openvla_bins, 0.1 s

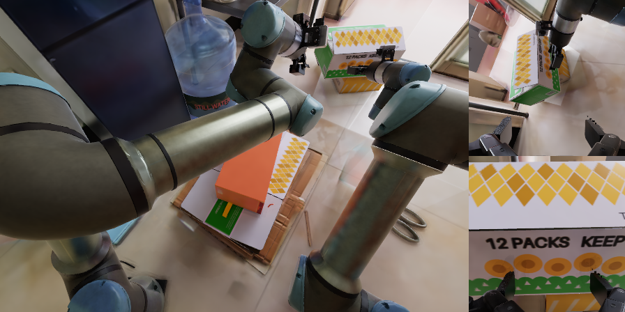R 536 -379 902, -1 -47 88, 100 -5 -1, 86. L 220 -320 633, 56 -24 79, 0 96 29, 85. Camera 761, -4 -53 -85

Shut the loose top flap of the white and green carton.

133 124 115 125 126 128 188 128 128 128 128 128 128 249
